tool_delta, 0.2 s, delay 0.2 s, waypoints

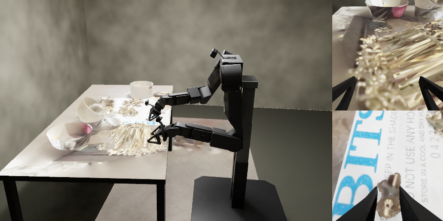R -118 806 2034, -58 81 -5, -9 0 100, 33. L -86 743 1583, -91 39 15, 16 -1 99, 99. Camera 819, 0 34 94, 100 0 0

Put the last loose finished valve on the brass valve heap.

R518490476500498500467
